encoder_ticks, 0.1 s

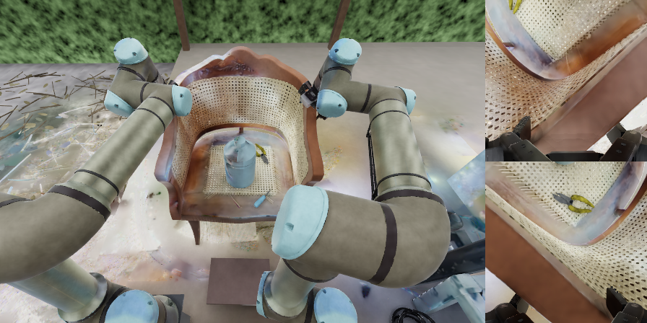R joints 72 -85 85 -114 -82 38, 649 -296 401, 43 2 -90, 72 60 35, 87. L joints 75 -84 84 -116 -87 -64, 662 254 400, 42 -5 -91, -70 62 -36, 87. Camera -64 -24 930, 65 -1 -76, -1 -100 0
2872,1079,3020,745,1111,2476,87,2905,1097,3001,728,1063,1320,87

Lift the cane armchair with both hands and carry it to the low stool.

2873,1079,3017,748,1112,2422,72,2906,1098,3000,726,1061,1382,72
